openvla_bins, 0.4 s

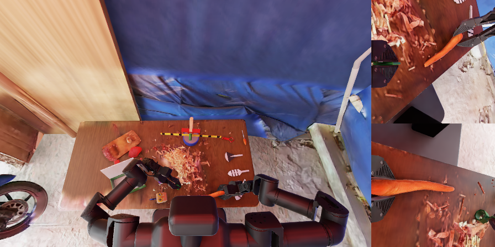R 213 428 1175, -49 46 74, -17 -88 44, 29. L -45 379 1163, 64 60 48, -46 80 -39, 5. Camera 1268, -1 -44 -90

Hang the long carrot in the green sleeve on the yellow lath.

126 119 110 129 127 131 0 129 115 106 133 128 128 0
